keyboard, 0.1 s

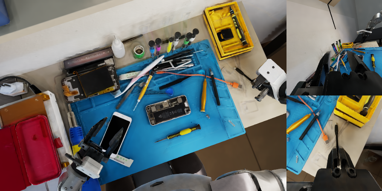R 319 834 184, -38 85 36, 69 0 73, 5. L -73 703 49, 60 -15 78, 77 35 -53, 41. Camera 867, 0 99 17, 100 0 0

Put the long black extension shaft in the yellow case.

R> d1 r5 e1 x5 L> x1
